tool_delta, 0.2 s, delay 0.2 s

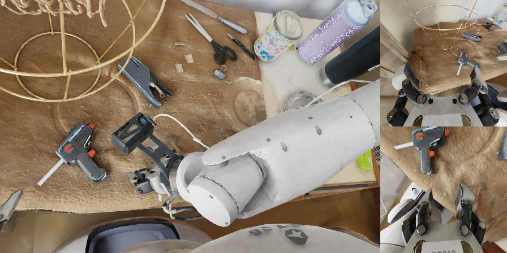R 99 643 134, -38 89 25, 69 9 72, 55. L -161 565 88, 18 27 95, 98 -1 -19, 126. Camera 719, 28 90 33, 95 -30 0

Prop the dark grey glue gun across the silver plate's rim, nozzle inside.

R519468514500498487506
